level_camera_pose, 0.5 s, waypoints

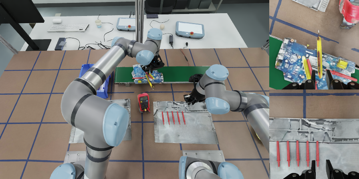R 332 749 332, 0 100 0, 100 0 2, 22. L 95 751 569, 0 100 0, -93 0 -37, 22. Camera 930, -1 87 50, 100 1 0
R583687333500600500600500502022 L524688392500600500407500463022

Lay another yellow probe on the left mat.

L524701391500600500408500460022
